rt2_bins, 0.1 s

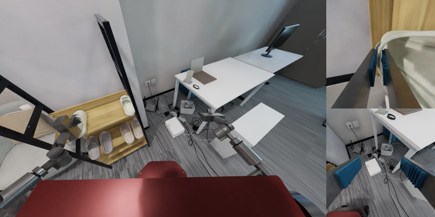R 530 -367 371, 77 0 -64, 0 -100 0, 74. L 445 630 454, 86 42 -28, -24 -13 -96, 7. Base. Camera 60 -2 1002, 64 -1 -77, -2 -100 0

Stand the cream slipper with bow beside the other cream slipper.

0 128 128 128 128 128 128 0 127 127 129 128 129 128 255 128 128 128
